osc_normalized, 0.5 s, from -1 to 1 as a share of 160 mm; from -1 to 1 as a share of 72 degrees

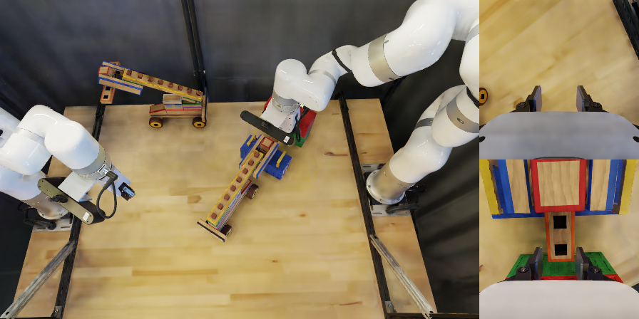R 186 -201 91, 0 0 -100, 61 80 0, 41. L -34 269 183, 1 0 -100, 58 82 0, 48. Camera -350 -63 988, 44 0 -90, -4 -100 -2

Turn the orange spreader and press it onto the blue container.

[-0.191, -0.148, -0.009, 0.001, 0.001, -0.393, 0.11, 0.000, 0.000, 0.000, 0.000, 0.000, 0.000, -0.11]
